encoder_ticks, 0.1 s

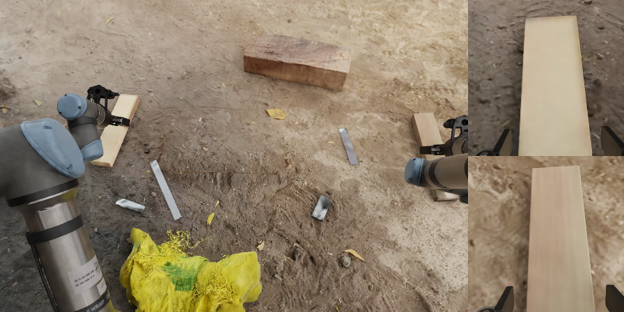R joints -107 -135 -111 5 92 -13, 614 -704 71, 48 -11 -87, -7 -99 8, 88. L joints -74 -144 -88 -13 81 25, 804 438 53, 44 -4 -89, -18 -98 -5, 88. Camera 70 -4 1056, 49 0 -87, -4 -100 -2
831,512,784,2109,3096,1895,88,1208,409,1044,1902,2965,2330,88

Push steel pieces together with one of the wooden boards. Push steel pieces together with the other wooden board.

830,500,787,2119,3098,1893,88,1209,402,1042,1909,2965,2331,88
